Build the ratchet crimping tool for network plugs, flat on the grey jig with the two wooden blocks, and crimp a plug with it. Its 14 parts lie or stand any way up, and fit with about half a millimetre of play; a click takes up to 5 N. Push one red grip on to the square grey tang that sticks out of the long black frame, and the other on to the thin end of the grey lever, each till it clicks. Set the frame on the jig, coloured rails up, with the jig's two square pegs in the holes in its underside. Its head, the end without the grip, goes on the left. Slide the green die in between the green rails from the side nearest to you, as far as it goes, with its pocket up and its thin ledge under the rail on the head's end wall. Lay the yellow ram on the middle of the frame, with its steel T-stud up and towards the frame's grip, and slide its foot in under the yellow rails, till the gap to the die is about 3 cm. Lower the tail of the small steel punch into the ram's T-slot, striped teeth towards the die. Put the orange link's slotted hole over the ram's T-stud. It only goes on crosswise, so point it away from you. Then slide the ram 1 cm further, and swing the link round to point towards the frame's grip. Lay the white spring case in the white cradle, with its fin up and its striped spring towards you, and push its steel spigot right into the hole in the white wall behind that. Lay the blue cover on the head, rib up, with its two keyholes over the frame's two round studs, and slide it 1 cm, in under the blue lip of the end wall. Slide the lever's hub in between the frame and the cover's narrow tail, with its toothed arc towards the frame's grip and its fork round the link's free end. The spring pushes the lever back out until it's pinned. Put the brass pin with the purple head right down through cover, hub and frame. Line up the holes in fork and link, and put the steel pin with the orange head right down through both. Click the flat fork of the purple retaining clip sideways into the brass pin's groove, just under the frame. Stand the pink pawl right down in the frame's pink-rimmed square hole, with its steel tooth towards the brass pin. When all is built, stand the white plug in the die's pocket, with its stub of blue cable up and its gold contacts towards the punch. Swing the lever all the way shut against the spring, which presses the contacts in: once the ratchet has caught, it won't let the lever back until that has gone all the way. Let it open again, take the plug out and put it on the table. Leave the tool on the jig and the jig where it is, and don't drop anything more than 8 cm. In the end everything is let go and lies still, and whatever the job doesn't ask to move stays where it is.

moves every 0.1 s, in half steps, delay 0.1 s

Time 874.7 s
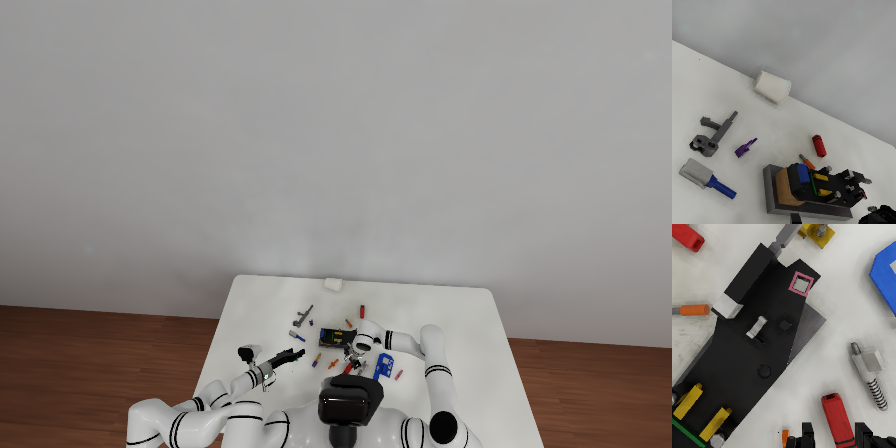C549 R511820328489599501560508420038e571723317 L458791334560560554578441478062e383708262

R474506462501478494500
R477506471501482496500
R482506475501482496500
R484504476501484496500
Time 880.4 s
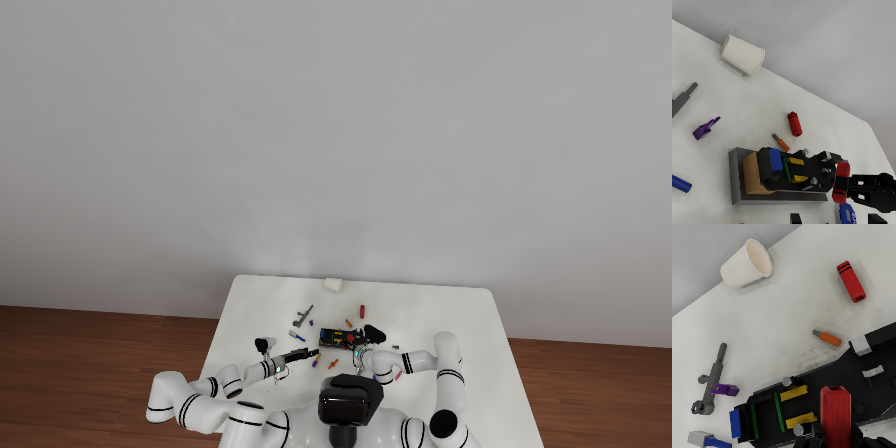C549 R510809348467580550582551473022e588726311 L477796336573557538568432471062e387713282

R505476521519486505490 L579506512496520488500
R506474523521486505490e541512467 L579506512496520490500
R505476519521484505490e544516461 L581506511496522490500
R508480515517486505490 L579506510496520488500
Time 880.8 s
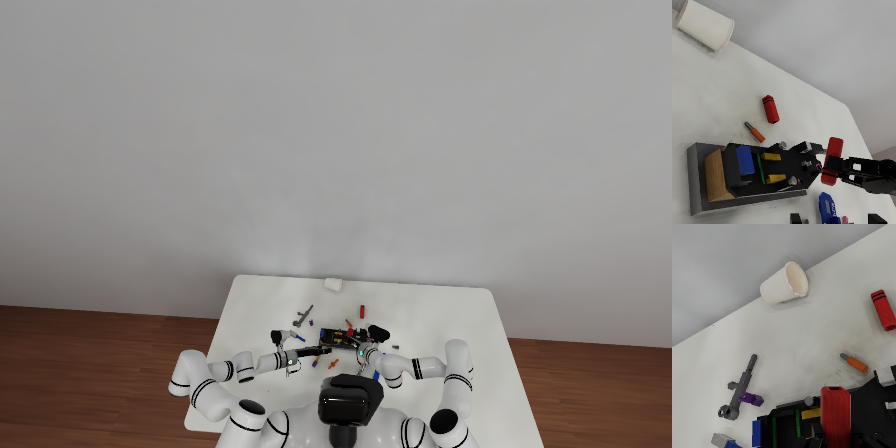C549 R510804353458571557582557490022e595728306 L491799338581553525559426467062e395718296

R509480517517484503490 L579506510498520488500e554536548
R509480517518482501490 L584508505496522488500e559540541
R511482517518482499490e535502466 L580510504498522490500
R512484512518480499490e535502464 L580508504496520490500
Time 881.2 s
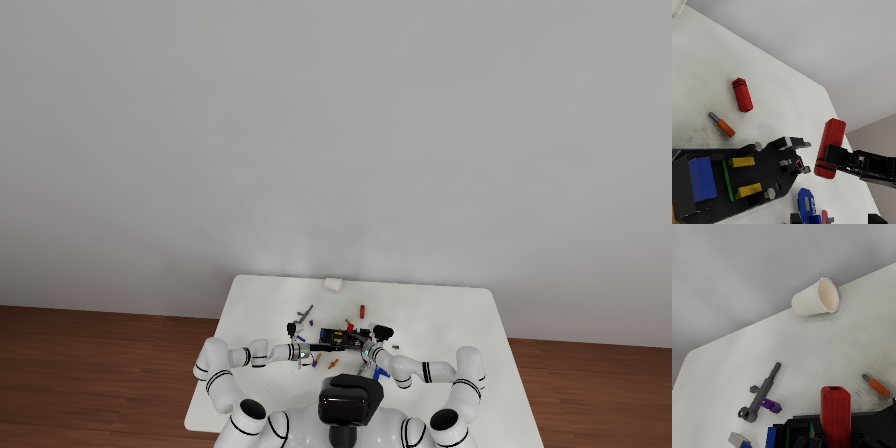C549 R511799356449562560581558509022e602727300 L505801341587548513549422462062e406724307

R511488508514482500490 L573506501496518490500
R511490508512484498490 L565504500498516490500
R507492509510490498490 L544504497497512494500e539530504
R509494507510488498490e515502479 L536504496497510494500e532530497
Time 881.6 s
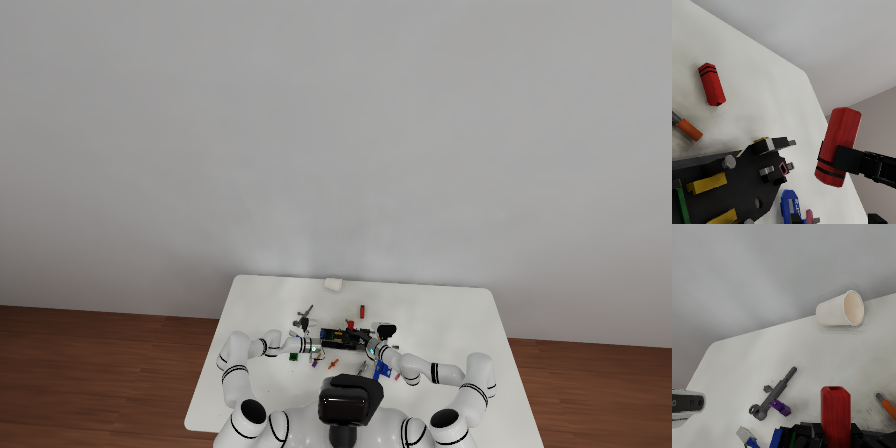C549 R512796357443557559579556523022e607727296 L516802342590544503541418461062e418729312

R509496505510486498490 L530508495499508496500
R511498504508488497490 L530504497497508496500
R509498503508490497490 L528500496499508496500
R505494503508490499490 L522502499500506498500e523522494
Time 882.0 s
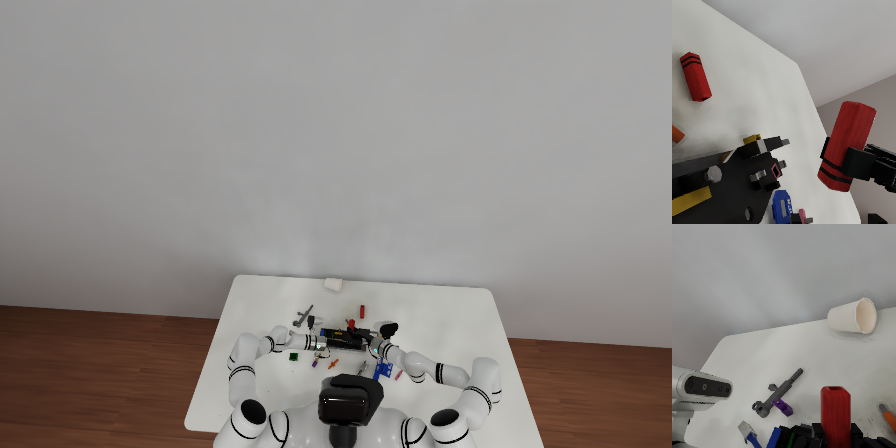C549 R513795358438554557578553534022e609726293 L521804343591541499538417460062e424733312

R504500501504494499490 L517500495e510520488
R509498503509484494490 L507504493
R509494505515472492490 L501504496
R517498505516468487490
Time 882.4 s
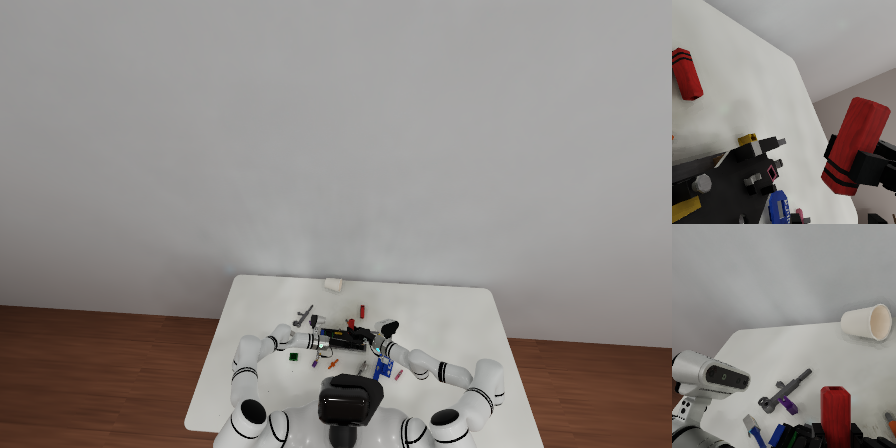C549 R514794358433552553574548547022e611725292 L522804342591541497537416460062e426735311

R516500501516468485490
R509498503509482493490 Le498510490
R503498504504494497490 Le498510490
L499504496
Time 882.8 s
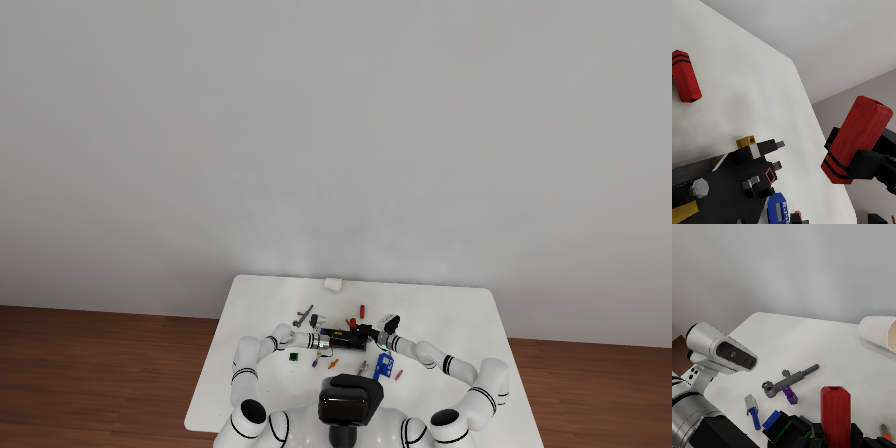C549 R516794359429552547569541560022e612723292 L523804342591541497536416460062e426736311

hold
hold
hold
hold
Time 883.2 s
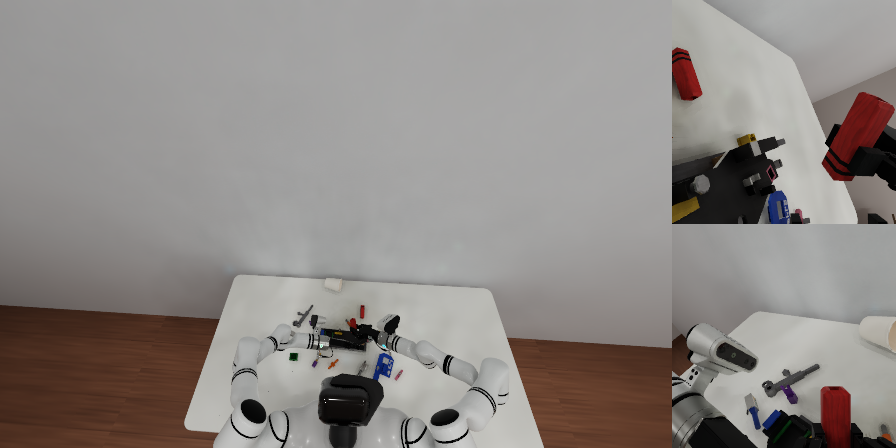C549 R516794359429553547569540560022e612723292 L523804342591541497537416459062e425736310

R506500501505488493490
R514502500510474486490
R523502504511468482490
R527506502511468478490
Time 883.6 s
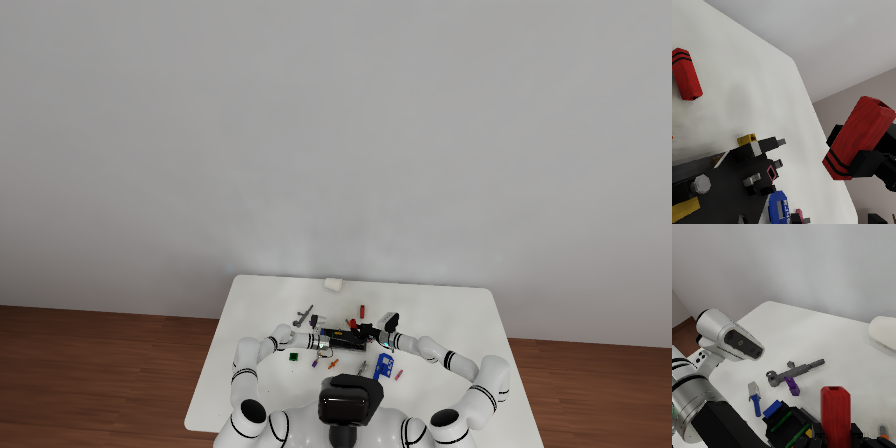C549 R518795358427556538562532572022e612720295 L523804342591541497537416459062e425736310

R529510504508470476490
R531514501508470476490 Le498510490
R535516503506472475490 Le498510490
R536520500504472473490 L497506494
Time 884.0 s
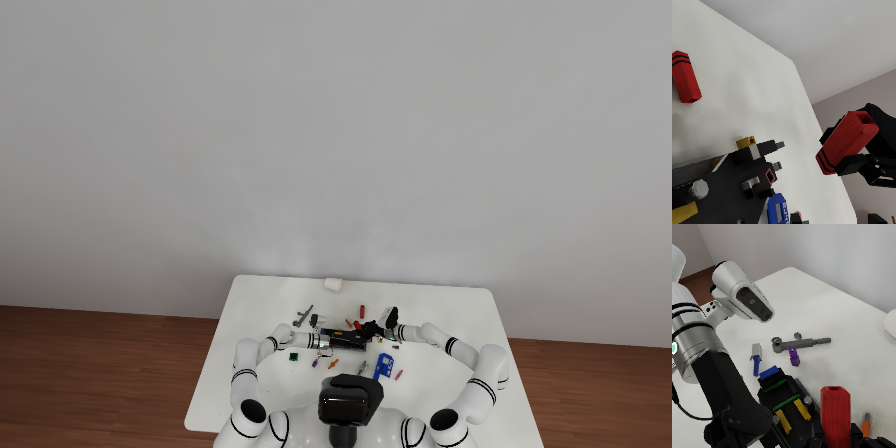C549 R525799357431568524548517586022e609712302 L523804342591541497537416460062e425737309

R539520504504474471490
R543522503503474469490
R545522505503476469490
R546522507501478469490
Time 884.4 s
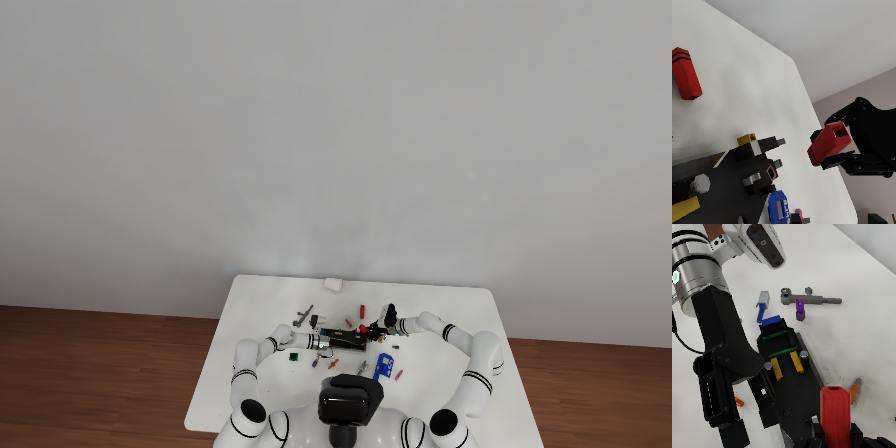C549 R533804357442580515535508593022e605706308 L523804342591541497536416459062e425737309

R548524507499478468490
R548524507499480466490
R548522507499482466490
R550522506499482466490e467500519
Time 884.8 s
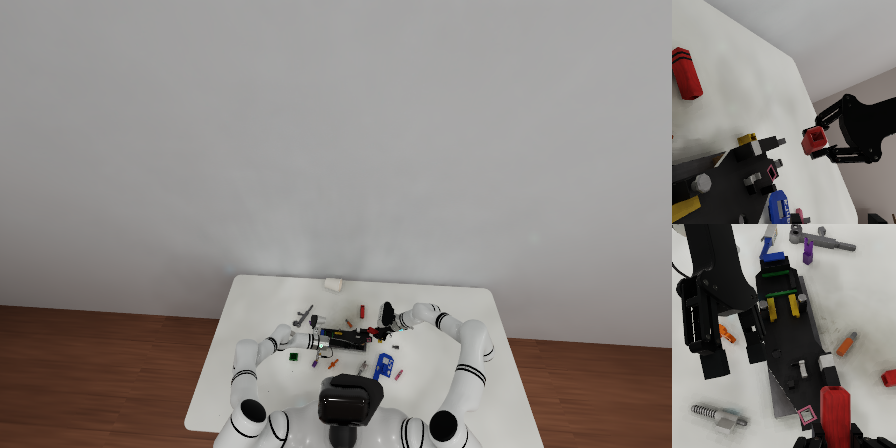C549 R544810358462592507523502597022e598702314 L523804342591541497537416459062e425738309

R552522508498484464490e466510517
R555526501496486464490
R531514501497492478490
R523510504497494484490
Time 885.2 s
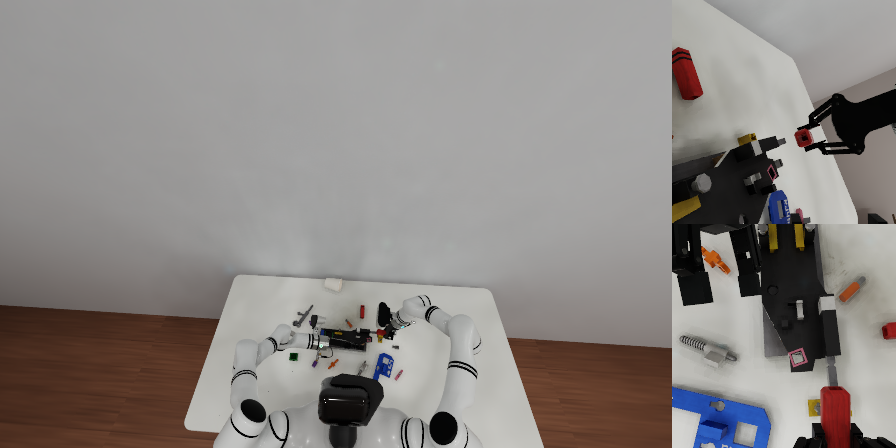C549 R554813359482598503515500599022e591702318 L523804342591541497537416460062e425738309

R529514504497494480490e479518507
R527512502497494482490e483522505
R520514497498496486490
R522514497498498486490
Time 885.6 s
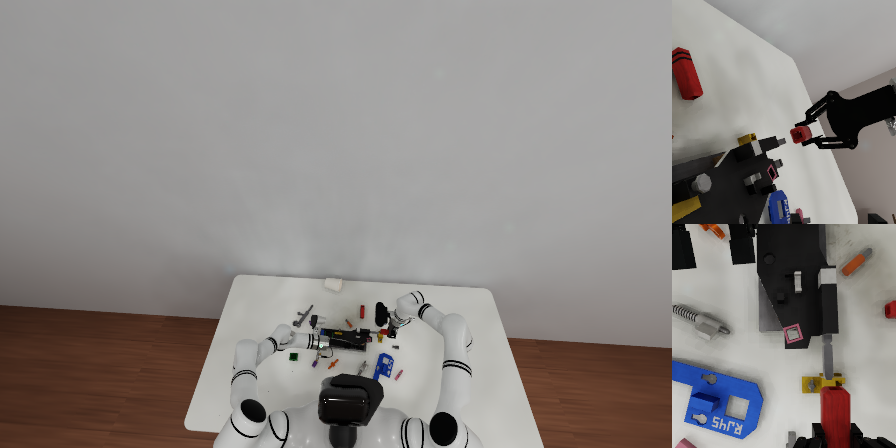C549 R560816359494600501512500599022e587704319 L523804342591541497537416460062e425738309

R512508500498498490490
R498508502e491524497
R494510501e495530497
R497518492
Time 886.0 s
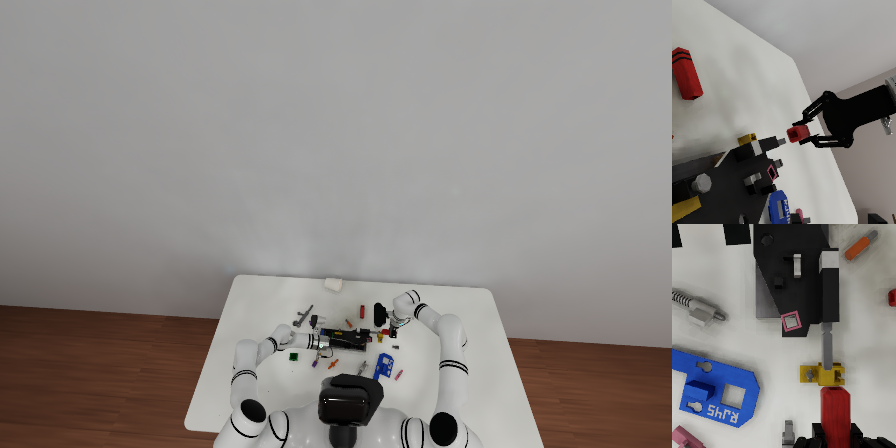C549 R560817360499600500510500599022e584707320 L523804342591541497537416460062e425738309

R495516495497502496490
R492512499
R492506499
hold
